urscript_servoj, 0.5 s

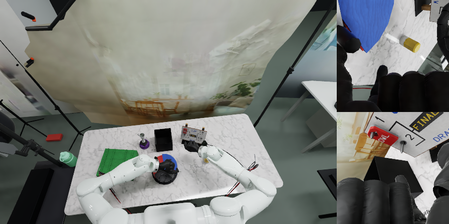R joints -56 -28 32 -101 -129 -12 -19, 522 -207 178, 71 -15 -68, -22 -98 -1, 61, tips -13 -101 206, -10 -178 205, -9 -122 125, 3 -126 100, 12 -120 79. L joints 31 -45 -4 -107 98 -28 21, 348 -36 162, 24 -21 -95, -8 -98 20, 61, tips -40 102 222, -31 174 205, -22 124 120, -8 125 110, 5 126 101. Camera -46 -7 1296, 62 -4 -78, -10 -99 -3
servoj([-0.9748, -0.4906, 0.5659, -1.7572, -2.2538, -0.2164, -0.3261]) # right
rq_move(95) # right
set_thumb([-0.013, -0.101, 0.206]) # right
set_index([-0.010, -0.178, 0.205]) # right
set_middle([-0.009, -0.122, 0.125]) # right
set_ring([0.003, -0.126, 0.100]) # right
set_little([0.012, -0.120, 0.079]) # right
servoj([0.5471, -0.7895, -0.0666, -1.8699, 1.7091, -0.4943, 0.3743]) # left
rq_move(89) # left
set_thumb([-0.040, 0.102, 0.222]) # left
set_index([-0.031, 0.174, 0.205]) # left
set_middle([-0.022, 0.124, 0.120]) # left
set_ring([-0.008, 0.125, 0.110]) # left
set_little([0.005, 0.126, 0.101]) # left

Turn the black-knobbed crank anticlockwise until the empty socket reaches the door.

servoj([-1.0059, -0.3237, 0.5694, -1.7245, -2.1879, -0.1524, -0.5763]) # right
rq_move(85) # right
servoj([0.5398, -0.8159, -0.0729, -1.8492, 1.7059, -0.4980, 0.3657]) # left
rq_move(83) # left
set_thumb([-0.040, 0.103, 0.222]) # left
